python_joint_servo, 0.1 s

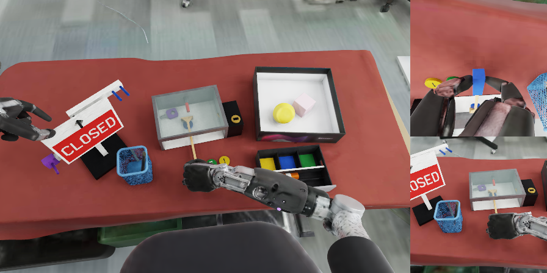R joints -45 -26 56 -92 86 -32 33, 347 -24 28, 46 11 -88, -9 99 8, 17, tips 19 18 141, 20 61 144, 4 36 88, -12 31 84, -31 31 83. L joints -73 77 -66 -80 46 40 -31, 438 285 266, 14 -64 -75, 92 37 -14, 31, tips 14 16 141, 13 71 146, 15 37 84, 30 31 80, 47 27 75. Camera 98 -6 766, 46 -7 -89, -16 -99 -1
right.servo_j([-0.787, -0.451, 0.983, -1.600, 1.504, -0.555, 0.570])
right.gripper.move(0.017)
right.move_thumb(0.019, 0.018, 0.141)
right.move_index(0.020, 0.061, 0.144)
right.move_middle(0.004, 0.036, 0.088)
right.move_ring(-0.012, 0.031, 0.084)
right.move_little(-0.031, 0.031, 0.083)
left.servo_j([-1.277, 1.338, -1.144, -1.388, 0.810, 0.693, -0.535])
left.gripper.move(0.031)
left.move_thumb(0.014, 0.016, 0.141)
left.move_index(0.013, 0.071, 0.146)
left.move_middle(0.015, 0.037, 0.084)
left.move_ring(0.030, 0.031, 0.080)
left.move_little(0.047, 0.027, 0.075)

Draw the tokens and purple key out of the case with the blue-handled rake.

right.servo_j([-0.754, -0.465, 0.996, -1.657, 1.504, -0.540, 0.602])
right.gripper.move(0.000)
left.gripper.move(0.035)
left.move_thumb(0.014, 0.016, 0.140)
